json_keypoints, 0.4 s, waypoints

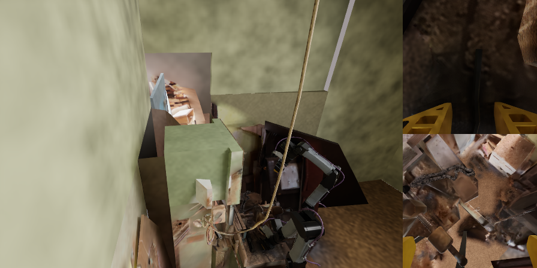R 274 -270 382, 50 0 -86, 2 -100 1, 93. L 183 86 14, 43 -14 -89, -34 -94 -2, 32. Camera 82 961 1201, 52 -73 -44, -81 -58 0
{"right": {"points": [213.8, -270.4, 485.3, 272.8, -213.7, 381.0, 275.6, -326.7, 382.3]}, "left": {"points": [131.2, 102.6, 121.2, 174.4, 61.5, 13.9, 192.2, 110.2, 15.0]}}

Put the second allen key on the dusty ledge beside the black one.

{"right": {"points": [213.7, -270.4, 485.4, 272.7, -213.6, 381.1, 275.5, -326.5, 382.4]}, "left": {"points": [131.1, 101.8, 110.7, 178.2, 72.1, 4.0, 185.2, 90.8, 3.7]}}
